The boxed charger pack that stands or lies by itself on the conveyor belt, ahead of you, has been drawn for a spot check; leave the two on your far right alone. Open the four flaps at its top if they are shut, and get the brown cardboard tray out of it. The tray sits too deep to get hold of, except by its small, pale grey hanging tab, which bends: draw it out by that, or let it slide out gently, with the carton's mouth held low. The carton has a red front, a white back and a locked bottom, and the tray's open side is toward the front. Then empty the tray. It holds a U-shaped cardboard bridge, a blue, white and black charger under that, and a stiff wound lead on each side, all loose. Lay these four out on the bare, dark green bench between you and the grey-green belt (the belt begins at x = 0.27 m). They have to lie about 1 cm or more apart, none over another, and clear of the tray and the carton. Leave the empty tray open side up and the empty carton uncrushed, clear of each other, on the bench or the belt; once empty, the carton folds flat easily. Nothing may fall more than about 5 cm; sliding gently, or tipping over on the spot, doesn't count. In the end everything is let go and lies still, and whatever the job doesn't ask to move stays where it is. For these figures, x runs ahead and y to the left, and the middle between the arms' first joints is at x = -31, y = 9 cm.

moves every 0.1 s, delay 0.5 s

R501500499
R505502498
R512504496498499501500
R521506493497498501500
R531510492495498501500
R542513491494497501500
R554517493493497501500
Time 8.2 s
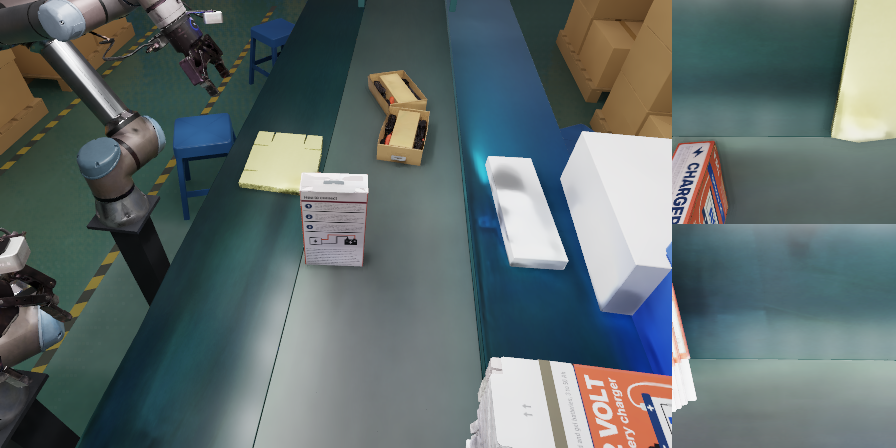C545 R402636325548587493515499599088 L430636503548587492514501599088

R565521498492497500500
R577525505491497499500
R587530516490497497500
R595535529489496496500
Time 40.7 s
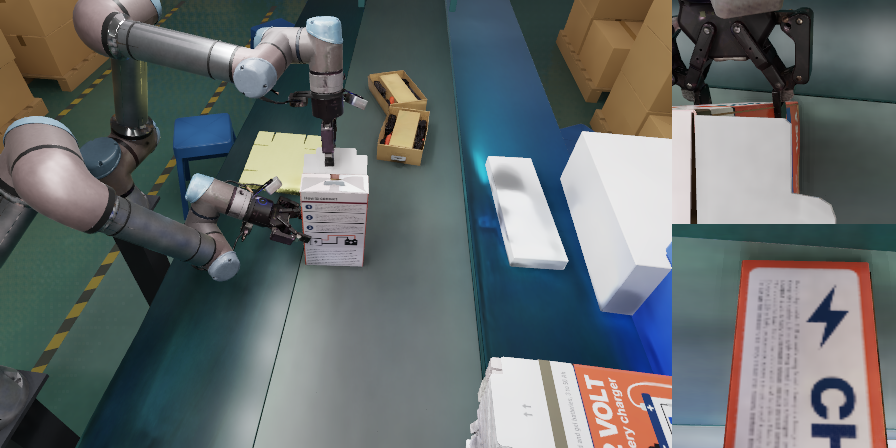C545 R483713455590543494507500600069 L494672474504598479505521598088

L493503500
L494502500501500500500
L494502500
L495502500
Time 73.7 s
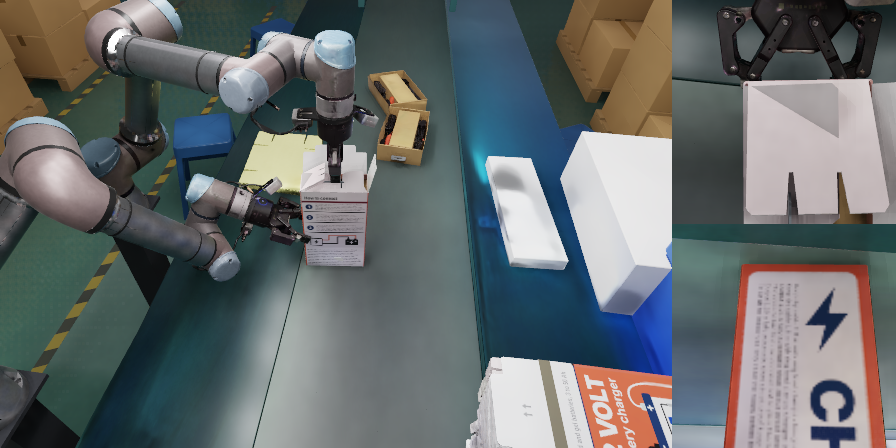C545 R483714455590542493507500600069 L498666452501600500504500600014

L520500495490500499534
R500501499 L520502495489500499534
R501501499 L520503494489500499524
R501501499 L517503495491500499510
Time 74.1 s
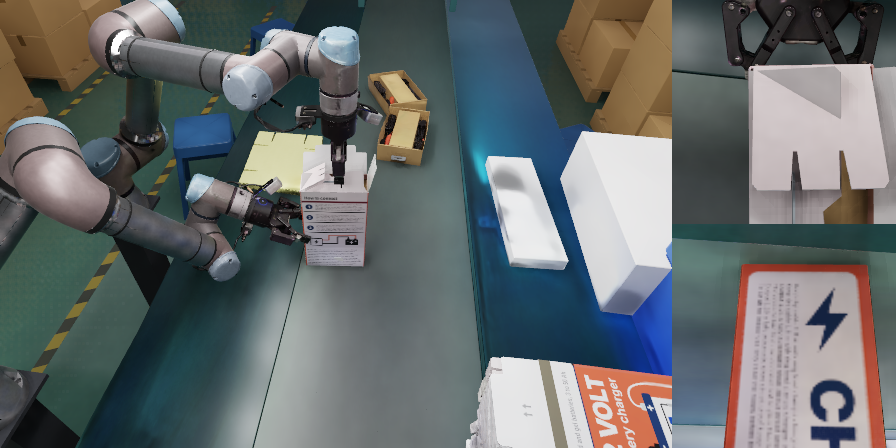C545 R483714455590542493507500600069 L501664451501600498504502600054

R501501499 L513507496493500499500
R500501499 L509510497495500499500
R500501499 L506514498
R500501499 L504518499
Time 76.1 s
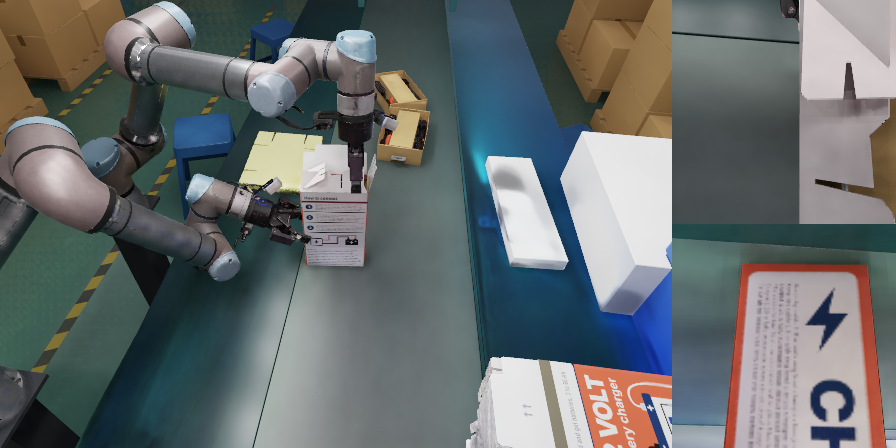C545 R483714455590542493507500600069 L509666445503598483504517598088

L499495479503500500500
L499497479504500500500
L499500478505501500500
L499503477505501500500
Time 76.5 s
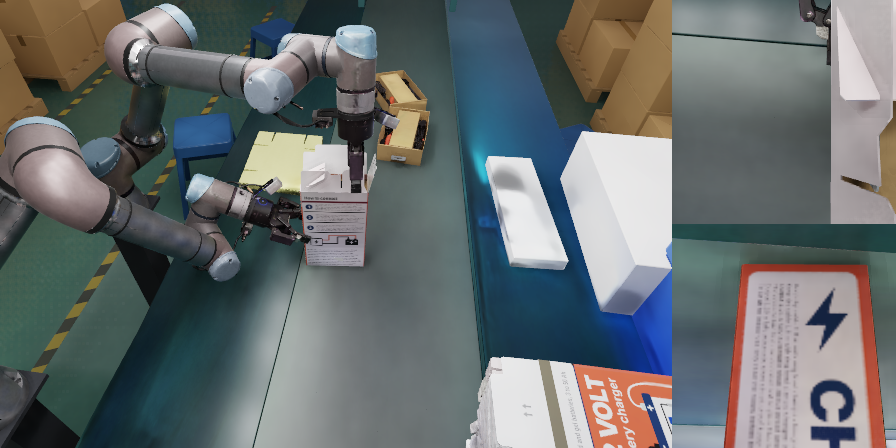C545 R483714455590542493507500600069 L509662440503598483504517598088

L499504478505501500500
L499508479506500500500
L499510480506500500500
L499512481506500500500
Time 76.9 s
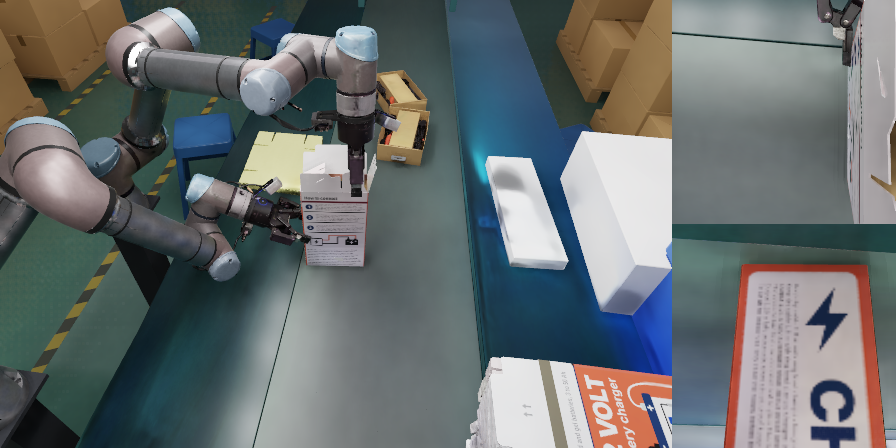C545 R483714455590542493507500600069 L509661436503599485504515599088

L497507491506500502500
L494502500506500505500
L492497509506500507500
L490493515505500508500
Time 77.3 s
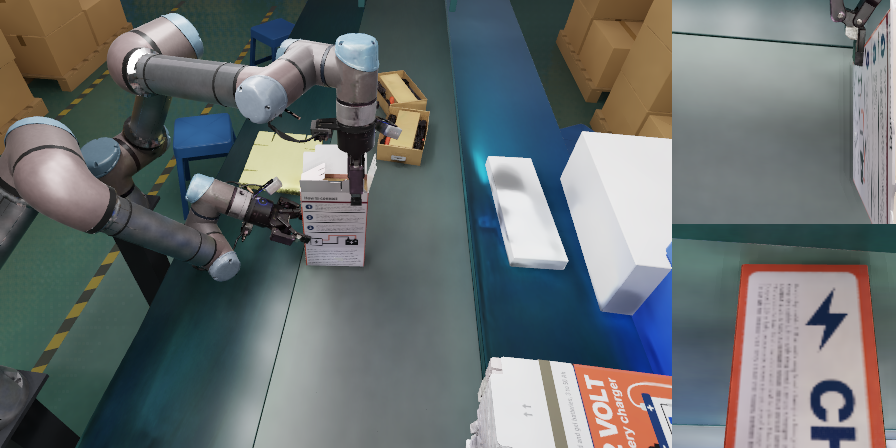C545 R483714455590542493507500600069 L508663431503599489504511599088

L490492516505500508500
L490493519504501509500
L490494520504501510500
L489496522503501511500
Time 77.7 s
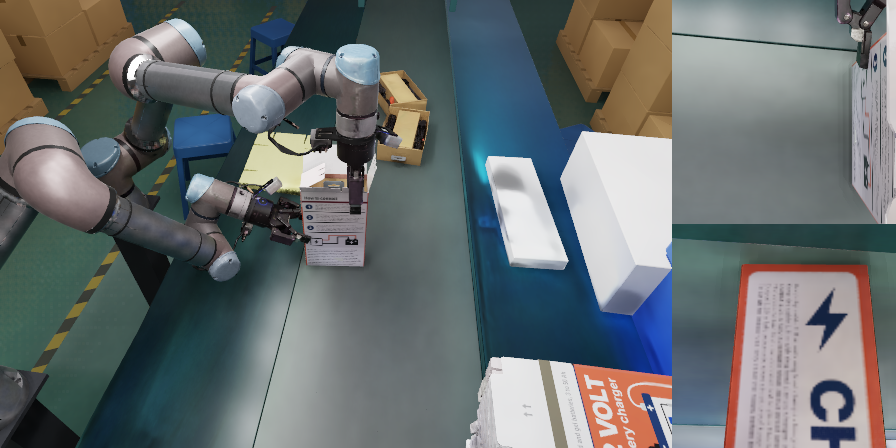C545 R483714455590542493507500600069 L508664429500600494504506600088

L489497522503500511500
L490497520502500510500
L490499520502500510500
L491501520501500510500
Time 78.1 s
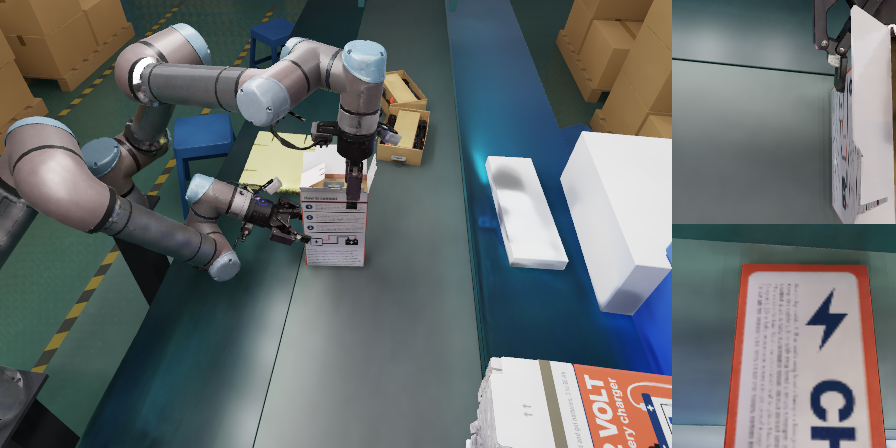C545 R483714455590542493507500600069 L505663433493600498504502600088

L491502520501500509500
L492503520500500509500
L492503518500500509500
L493503515500500507500
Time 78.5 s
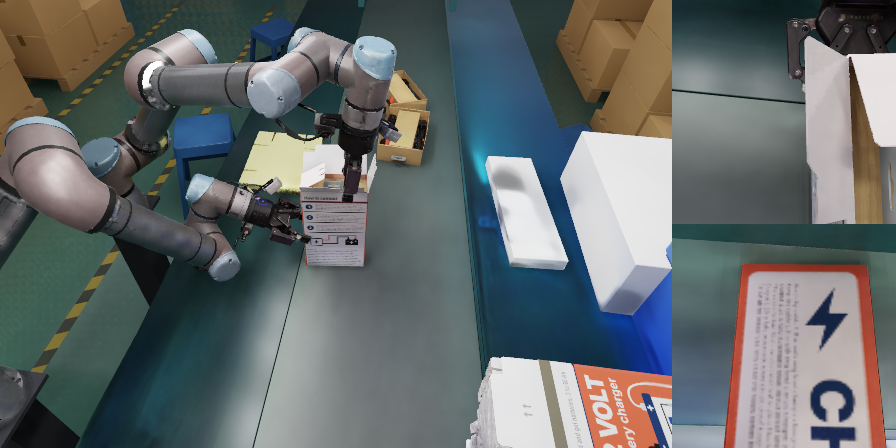C545 R483714455590542493507500600069 L503662438485599501504500600088

L494505511500500505500
L494507507500500503500
L494508504
L494509503
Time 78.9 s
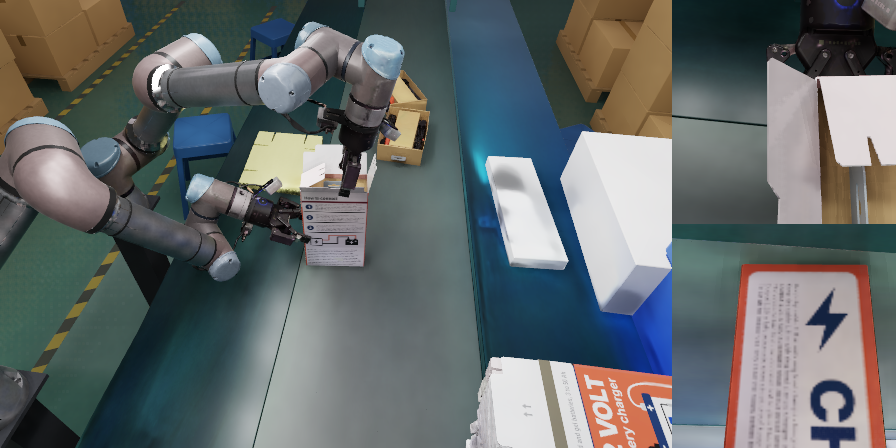C545 R483714455590542493507500600069 L501663443477597502504499600088

L494506502
L495506501
L495506501
L496505500
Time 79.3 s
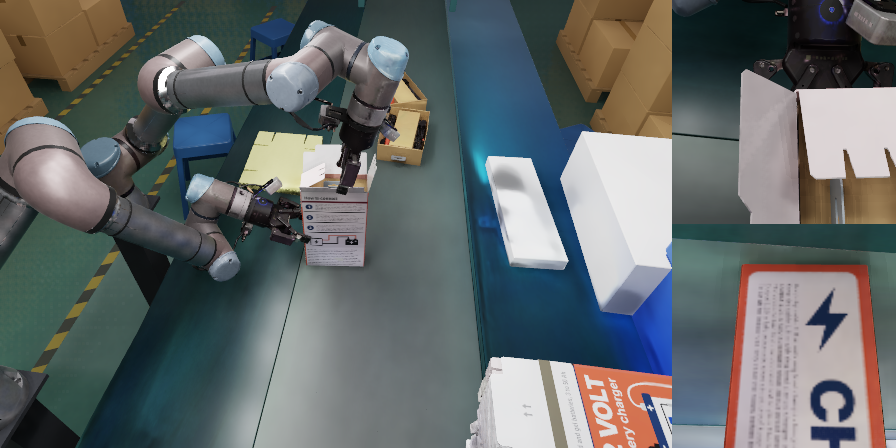C545 R483714455590542493507500600069 L499665445473596502504499600088

L496504500
L497503500
L497503500
L497502499
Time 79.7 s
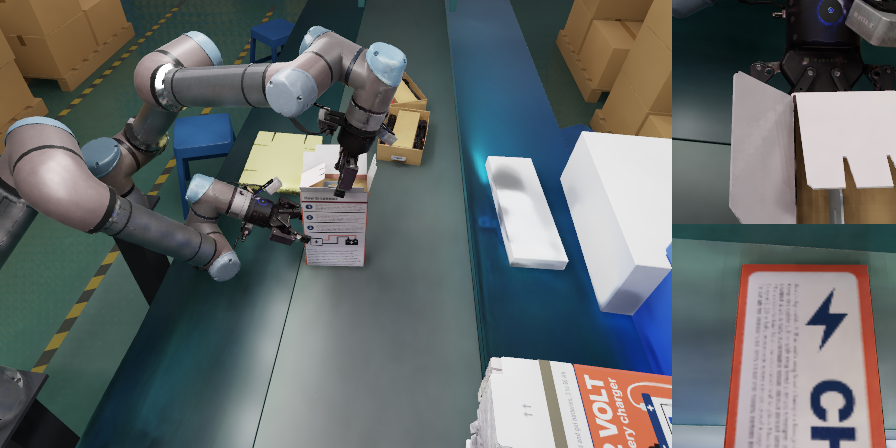C545 R483714455590542493507500600069 L498667446472596502504499600088

L497502499
L497502499
L497501499
L497501499
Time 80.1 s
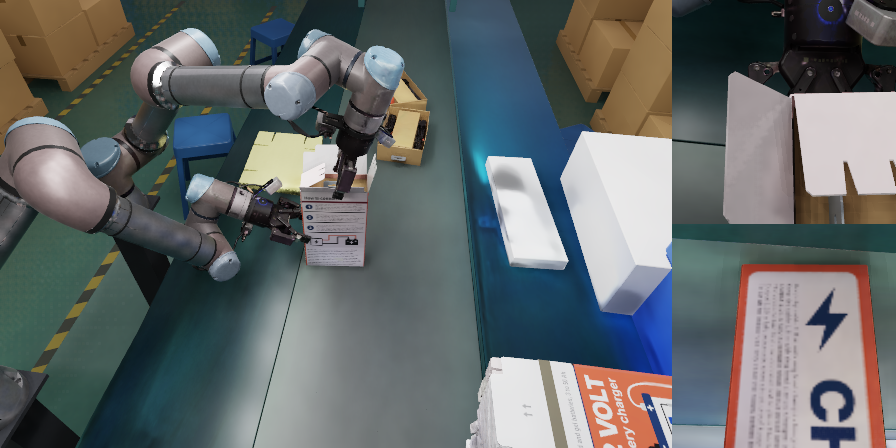C545 R483714455590542493507500600069 L498668446472596502504499600088

L497501499
L497501499
L498501499
L498501499
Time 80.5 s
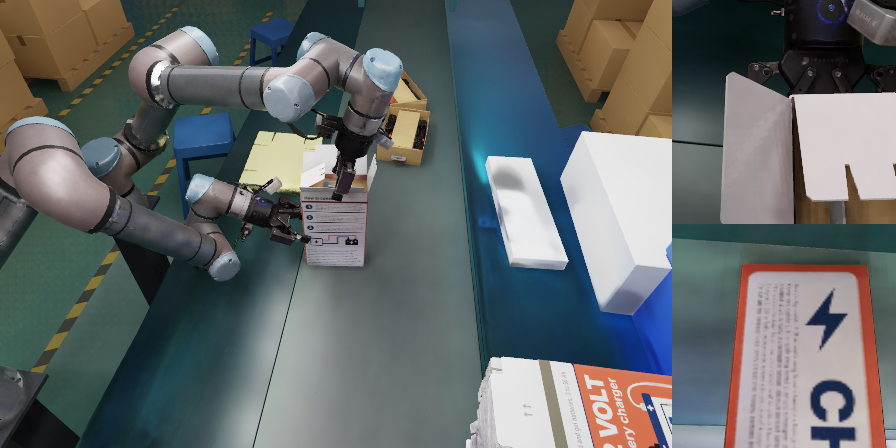C545 R483714455590542493507500600069 L497670446472596502504499600088

L498501499500500501500
L498501499
L498500499
hold
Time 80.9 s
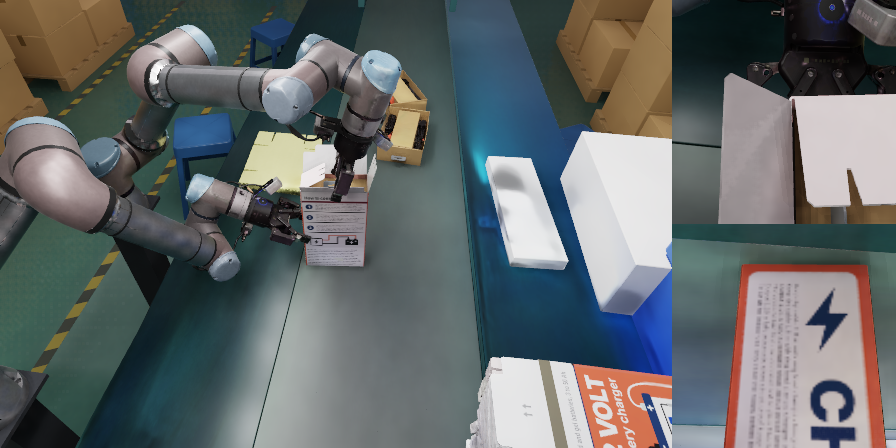C545 R483714455590542493507500600069 L496671446472596502504499600088

hold
hold
hold
hold
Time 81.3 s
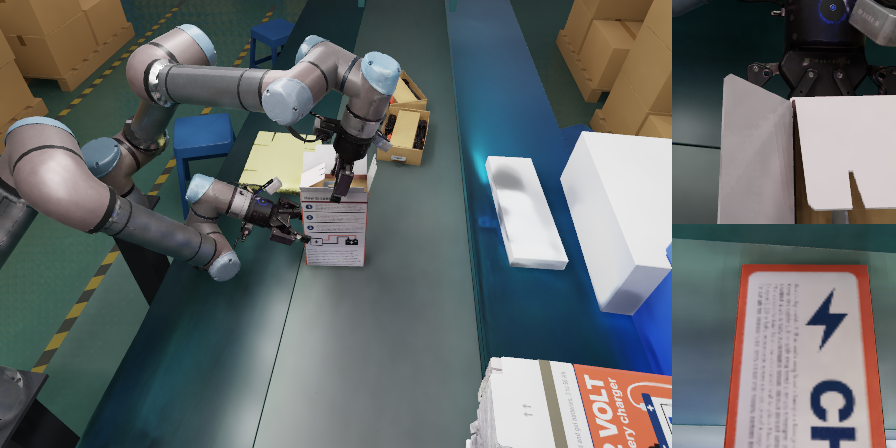C545 R483714455590542493507500600069 L496671446472596502504499600088

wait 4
L498500501
L497500501
L495500501
L494499500
L493498500
L493498500
L493494500
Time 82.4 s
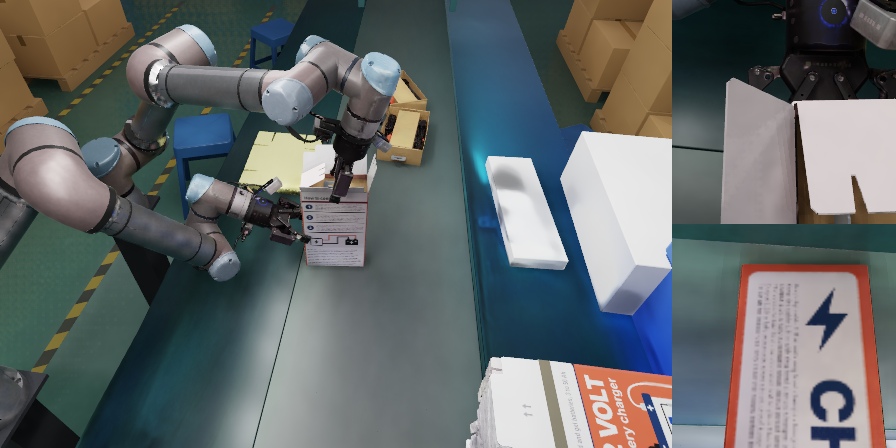C545 R483714455590542493507500600069 L496671446471596502504499600088

L493491501
L492487501
L491485501
L489483501
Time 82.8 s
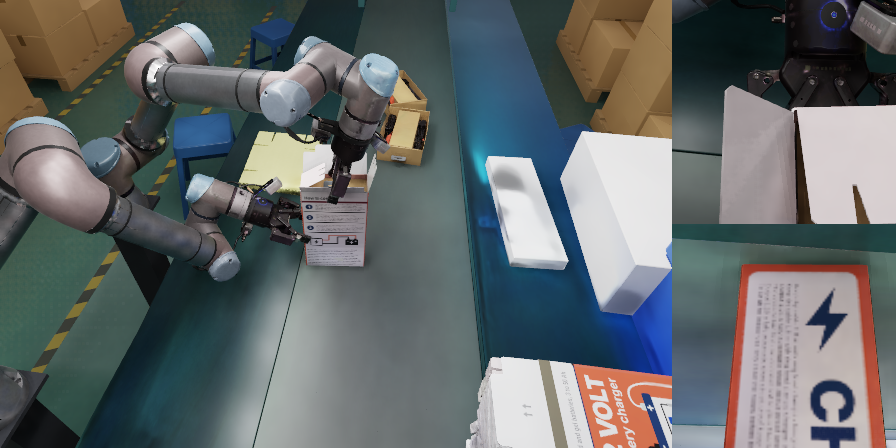C545 R483714455590542493507500600069 L494671446471596502504499600088

L487482501
L485481501
L482481501
L481483501
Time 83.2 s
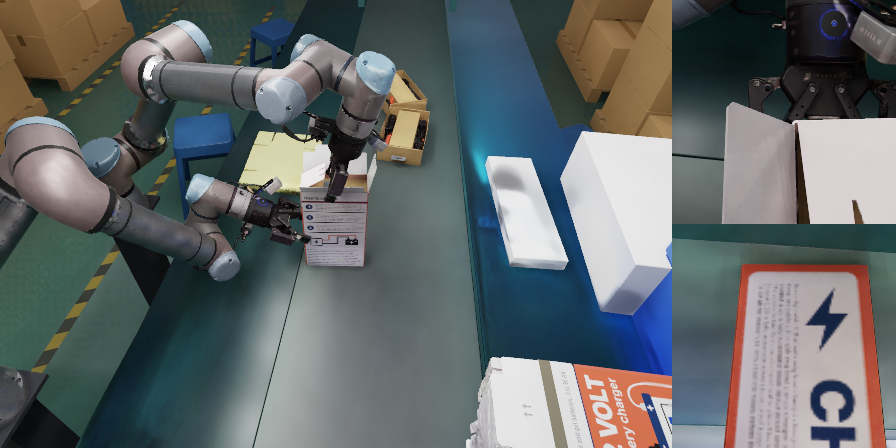C545 R483714455590542493507500600069 L493670446471596502504499600088

L481485501
L481487501
L485490501
L486492501500500499500
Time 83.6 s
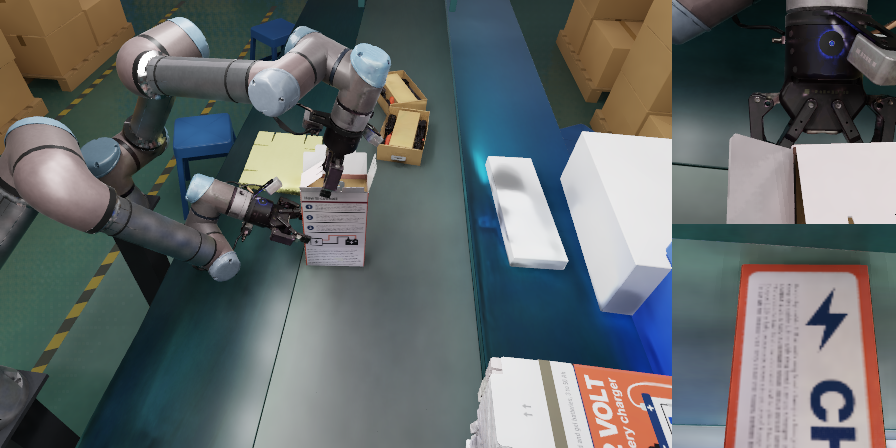C545 R483714455590542493507500600069 L490666446471596502504499600088

L487494501
L488495501499500497500
L488496501
L489496501
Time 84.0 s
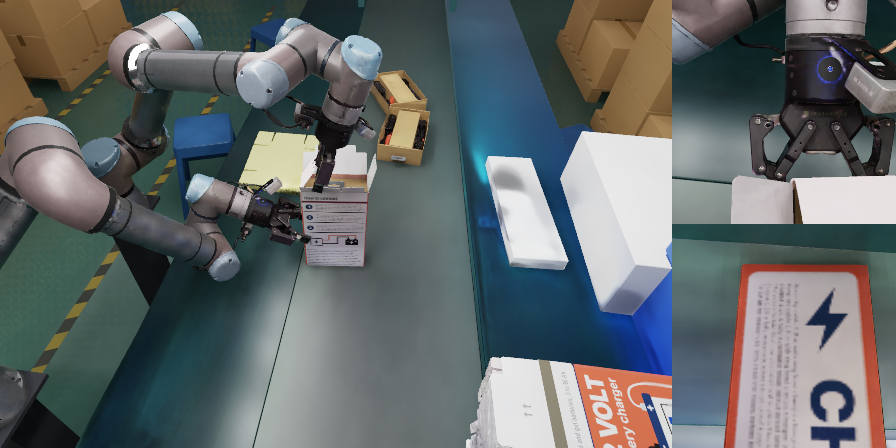C545 R483714455590542493507500600069 L485663446471596502504499600088

L489496501
L491497501500500498500
L492497501
L493498501500500498500
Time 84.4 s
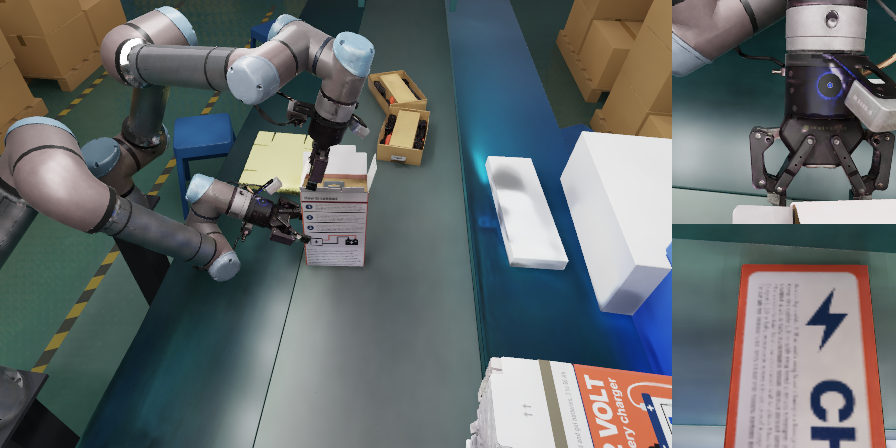C545 R483714455590542493507500600069 L482662446472596502504499600088

L494499501
L494499501500500497500
L494499501
L495499501
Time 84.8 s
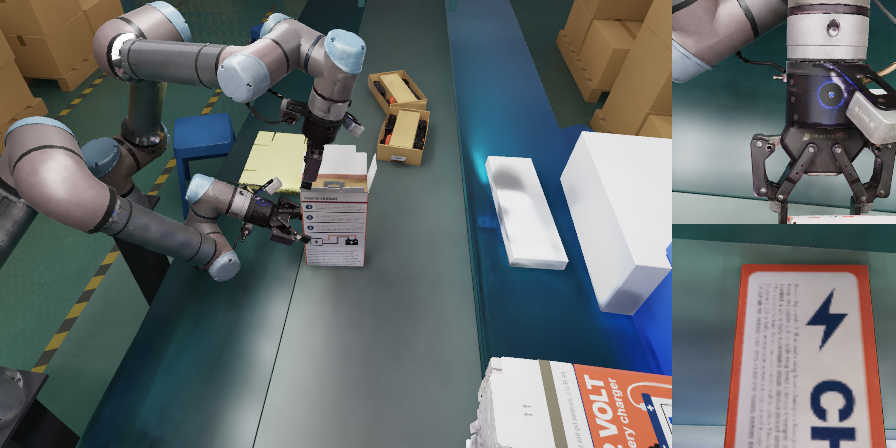C545 R483714455590542493507500600069 L480661447474596501504500600088

L495499501
L495499501
L495499501
L496499501500500498500
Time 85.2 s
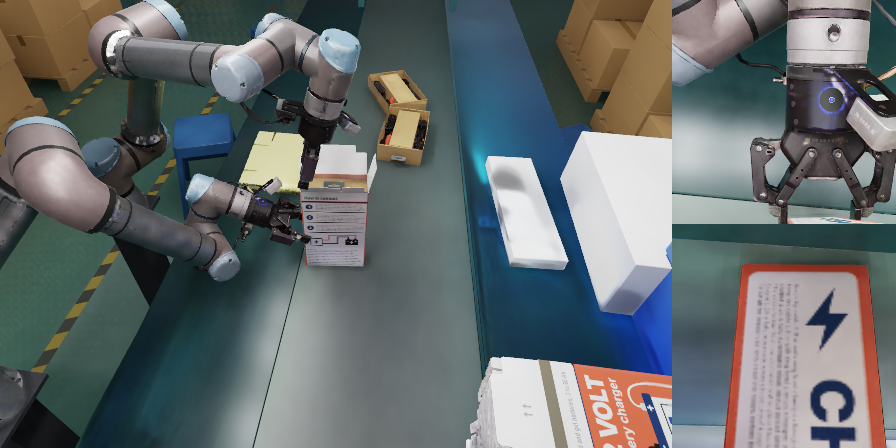C545 R483714455590542493507500600069 L479661447475597501504500600088

L496499501
L496499501
L496499501
L496499501
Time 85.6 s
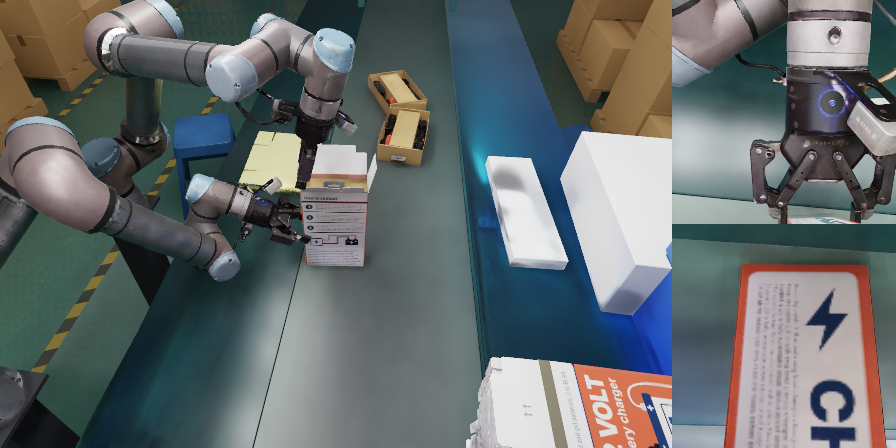C545 R483714455590542493507500600069 L477661447476597501504500600088

L496499501500500498500
L496499501
L497499501
L498499501
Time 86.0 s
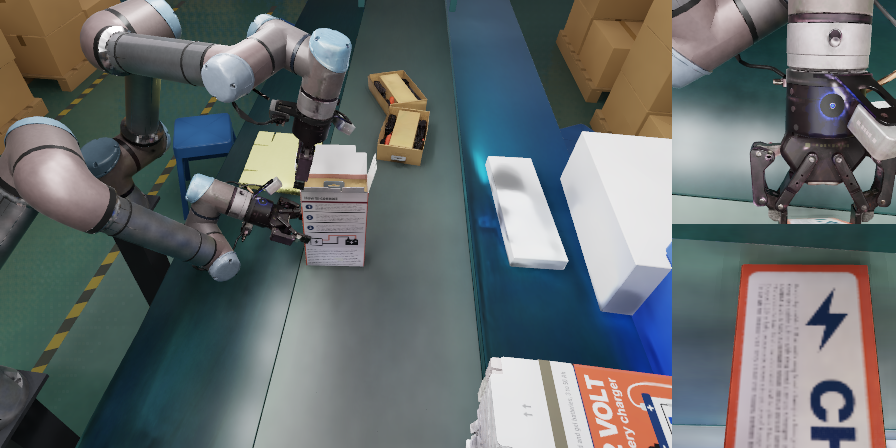C545 R483714455590542493507500600069 L476661447477597501504500600088

L499499501
hold
hold
hold
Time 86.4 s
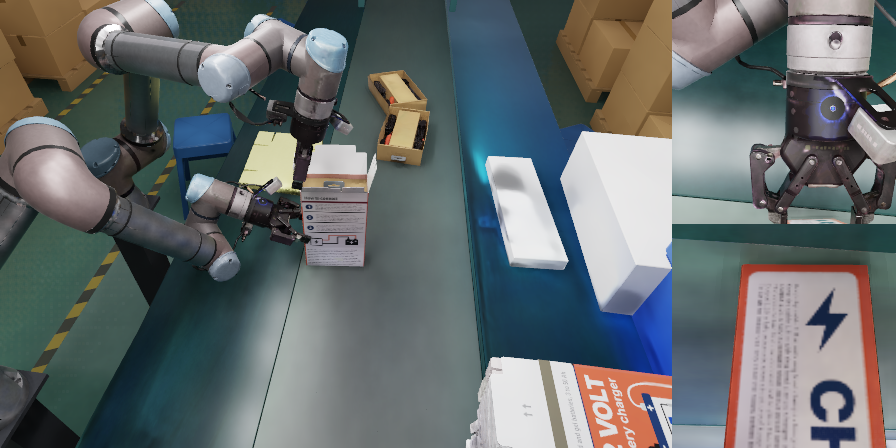C545 R483714455590542493507500600069 L476661447478598501504500600088

hold
hold
hold
hold
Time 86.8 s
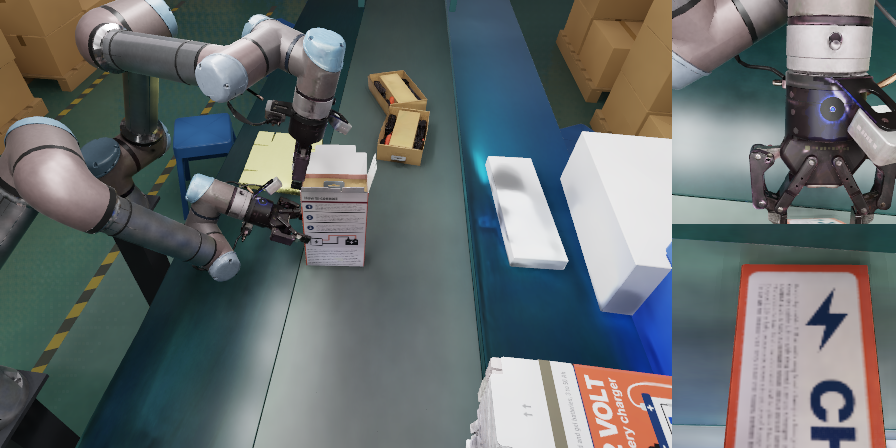C545 R483714455590542493507500600069 L475661447479598501504500600088

L509481505496500496467
L519463511493500492467
L522464515491499491467
L522470519490499492490
L519482520490499493480
L517490520491499494495
